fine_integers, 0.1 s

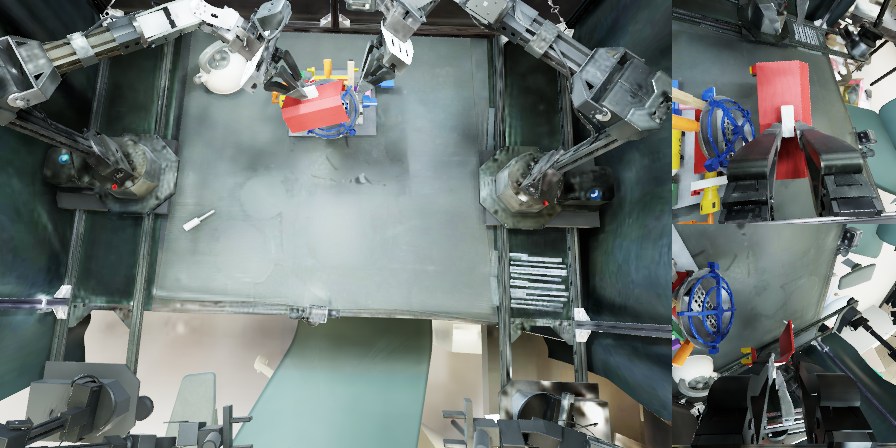R 104 -64 307, -44 57 -70, -84 2 54, 17. L 106 47 267, -33 -79 -51, -91 11 41, 12. Camera -291 -28 1016, 18 0 -98, 4 -100 0
10377,-6350,30681,-18217,22218,12131,1651,10577,4714,26718,15891,-14275,4048,1164

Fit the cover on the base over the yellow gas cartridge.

10381,-6344,30698,-18223,22209,12136,1744,11360,4126,27138,16265,-13188,3798,0
